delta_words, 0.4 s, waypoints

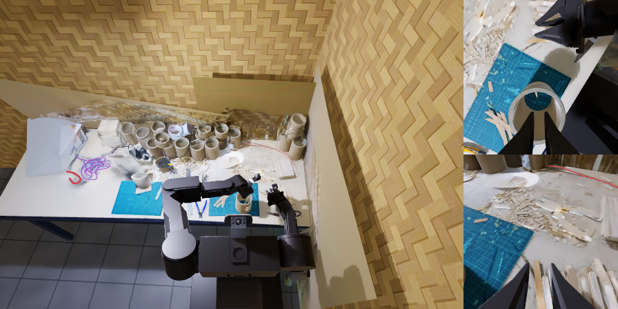R 213 1368 658, -36 48 80, 92 4 40, 24. L 80 1238 593, 33 93 17, 47 -1 -88, 11. Camera 1435, -1 83 56, 100 1 0

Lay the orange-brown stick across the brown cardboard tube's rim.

R right 11 down 21 near 22 tipnear 18 ccw 7 tipright 9 close 1 L right 0
